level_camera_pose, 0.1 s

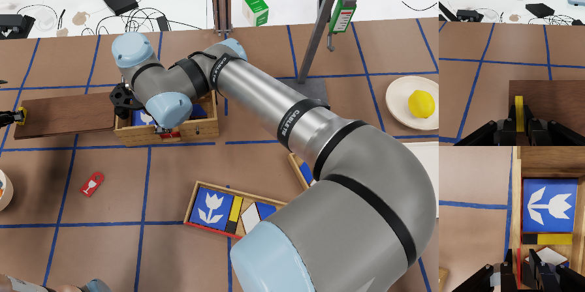R -188 718 395, -1 100 0, -10 0 100, 26. L -603 663 413, -6 77 63, 99 0 10, 13. Camera 798, -4 91 42, 100 5 0
R453680349499600500490500600026 L349666353494577563599500510013

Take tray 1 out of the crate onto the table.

R453684349499600500491500600026 L349666353494577563599500510000
